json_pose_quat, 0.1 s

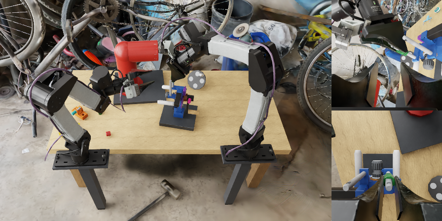R 290 -43 622, 16 66 -74, 97 -24 0, 18. L 241 52 670, 17 -98 12, -51 -19 -84, 39. Camera -578 26 1402, 66 -3 -75, -4 -100 0
{"right": {"position": [0.290, -0.043, 0.622], "rotation": [0.224, -0.735, -0.572, -0.285], "gripper": 0.018}, "left": {"position": [0.241, 0.052, 0.670], "rotation": [0.146, 0.239, -0.619, 0.734], "gripper": 0.039}}

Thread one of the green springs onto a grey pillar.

{"right": {"position": [0.292, -0.045, 0.606], "rotation": [0.232, -0.741, -0.566, -0.279], "gripper": 0.000}, "left": {"gripper": 0.040}}
